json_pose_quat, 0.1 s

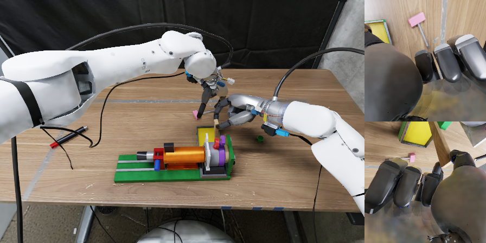R 506 -90 142, -12 57 -81, -99 -5 11, 21, tips -54 -150 226, -53 -179 225, -27 -140 130, -8 -146 121, 9 -152 116. L 613 -55 104, 7 50 -86, 76 -59 -28, 95, tips -74 119 217, -78 233 214, -28 152 127, -8 158 118, 9 162 111. Camera 64 4 642, 67 3 -74, 2 -100 -2
{"right": {"position": [0.506, -0.090, 0.142], "rotation": [0.172, -0.678, 0.667, 0.255], "gripper": 0.021, "thumb": [-0.054, -0.150, 0.226], "index": [-0.053, -0.179, 0.225], "middle": [-0.027, -0.140, 0.130], "ring": [-0.008, -0.146, 0.121], "little": [0.009, -0.152, 0.116]}, "left": {"position": [0.613, -0.055, 0.104], "rotation": [0.219, -0.882, -0.394, -0.140], "gripper": 0.095, "thumb": [-0.074, 0.119, 0.217], "index": [-0.078, 0.233, 0.214], "middle": [-0.028, 0.152, 0.127], "ring": [-0.008, 0.158, 0.118], "little": [0.009, 0.162, 0.111]}}

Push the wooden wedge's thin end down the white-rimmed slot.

{"right": {"position": [0.495, -0.077, 0.126], "rotation": [0.187, -0.662, 0.667, 0.285], "gripper": 0.012, "thumb": [-0.055, -0.150, 0.226]}, "left": {"gripper": 0.096, "thumb": [-0.074, 0.120, 0.217], "index": [-0.078, 0.232, 0.215], "ring": [-0.009, 0.158, 0.118]}}
